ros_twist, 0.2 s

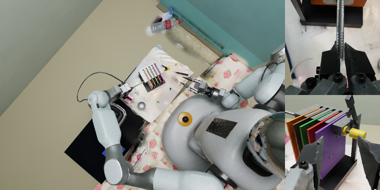R 283 -165 222, 96 22 -16, 22 -98 -1, 34. L 502 66 171, -20 -57 -80, -94 35 -1, 7. Camera 347 147 1286, 7 -8 -99, -78 -63 0

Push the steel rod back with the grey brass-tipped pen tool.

right_twist: {linear: {x: 0.000, y: 0.000, z: 0.000}, angular: {x: 0.00, y: 0.00, z: 0.00}}
right_gripper: {position: 0.035}
left_twist: {linear: {x: -0.006, y: -0.016, z: 0.002}, angular: {x: 0.00, y: 0.00, z: 0.00}}
left_gripper: {position: 0.000}
